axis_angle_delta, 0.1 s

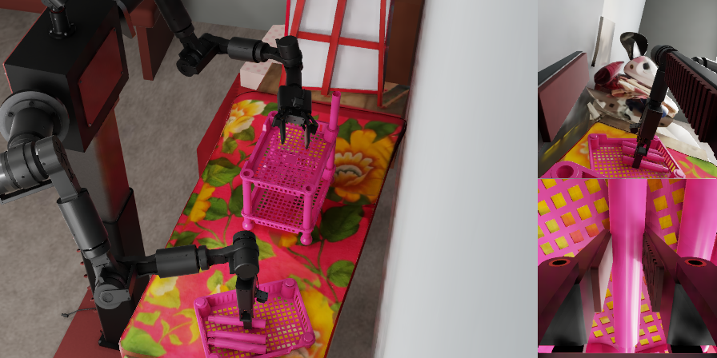R 495 -294 34, 1 0 -100, 15 -99 0, 21. L 531 60 403, 25 -96 9, -95 -23 22, 58. Camera 875 -1471 1961, -18 65 -74, 96 26 0

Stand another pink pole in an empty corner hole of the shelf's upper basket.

right position: 0.1 0.0 0.3; rotation: 0.44 -0.90 0.01 0.2; gripper: 0.0
left position: -0.1 0.3 -0.5; rotation: 0.35 0.92 -0.16 0.4; gripper: 6.0
